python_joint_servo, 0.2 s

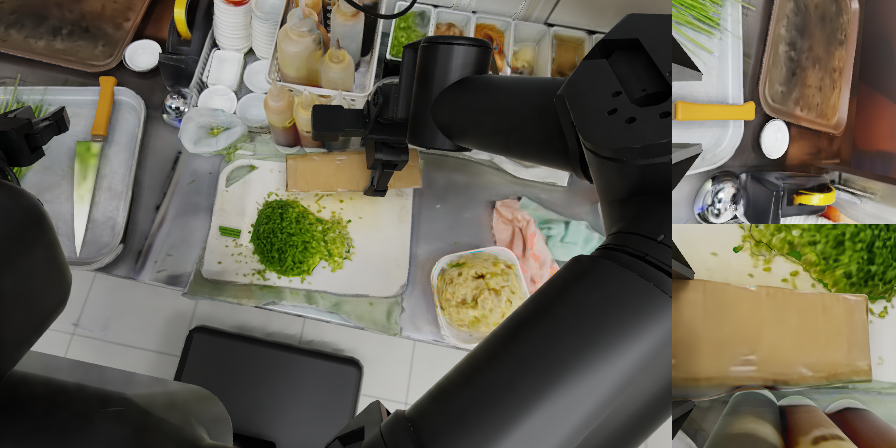R joints 77 -142 -40 -96 -43 17 37, 438 -193 52, -5 20 -98, 97 24 0, 84. L joints 16 6 22 -153 33 85 18, 379 321 159, 78 13 -61, 17 -99 1, 47. Camera 111 -201 753, 29 6 -95, 20 -98 0
right.servo_j([1.336, -2.485, -0.691, -1.677, -0.758, 0.296, 0.646])
right.gripper.move(0.084)
left.servo_j([0.286, 0.098, 0.388, -2.679, 0.576, 1.481, 0.315])
left.gripper.move(0.047)

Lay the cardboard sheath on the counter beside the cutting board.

right.servo_j([1.280, -2.450, -0.679, -1.751, -0.761, 0.325, 0.650])
right.gripper.move(0.044)
left.gripper.move(0.048)
